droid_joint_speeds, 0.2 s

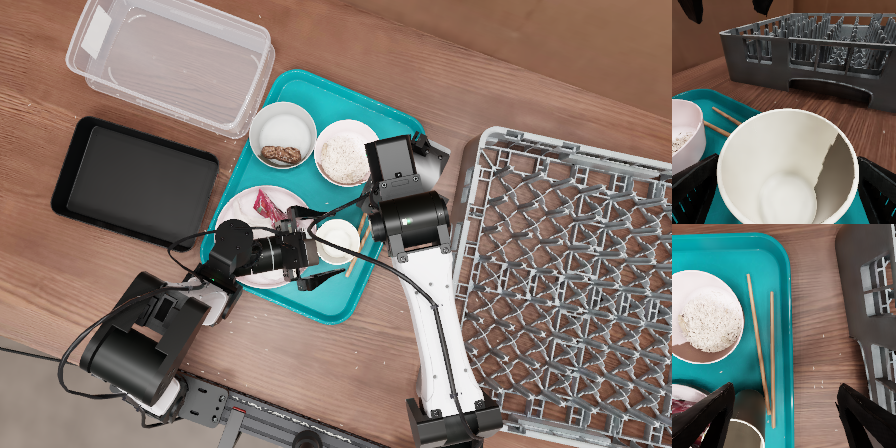R joints 32 135 137 -83 9 37, 439 -9 157, 24 -3 -97, -10 -100 1, 72. L joints -9 114 24 66 49 20, 337 70 73, 48 -84 -25, -87 -49 -2, 93. Camera 318 55 1034, 5 2 -100, 34 -94 0

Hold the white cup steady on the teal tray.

[0.00, 0.00, 0.00, 0.00, 0.00, 0.00, 0.32, -0.03, -0.03, 0.01, -0.06, -0.05, 0.00, 0.00]
